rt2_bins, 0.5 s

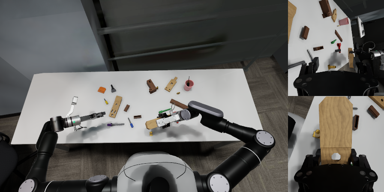R 353 -68 143, 9 56 -82, 93 24 27, 54. L 400 295 204, 31 -88 -36, -14 -41 90, 65. Camera 59 29 1159, 43 0 -90, -5 -100 -2

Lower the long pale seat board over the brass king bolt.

0 104 159 94 79 157 85 204 128 128 128 128 128 128 0
